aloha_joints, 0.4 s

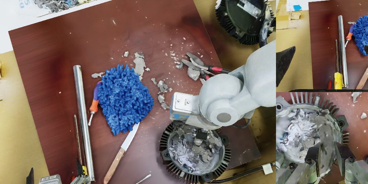R joints 12 51 -100 109 92 -39 29, 278 -141 105, 3 4 -100, 86 -51 1, 23. L joints 114 -74 -30 -123 -10 14 -2, 308 213 209, 82 -12 -57, -15 -99 -1, 101. Camera 121 82 1194, 27 -11 -96, -37 -93 0
[1.993, -1.287, -0.521, -2.143, -0.173, 0.247, -0.028, 1.00, 0.215, 0.890, -1.749, 1.903, 1.612, -0.689, 0.499, 0.22]

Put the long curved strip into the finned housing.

[1.993, -1.287, -0.521, -2.143, -0.173, 0.247, -0.028, 1.00, 0.161, 0.979, -1.828, 1.833, 1.614, -0.595, 0.515, 0.00]
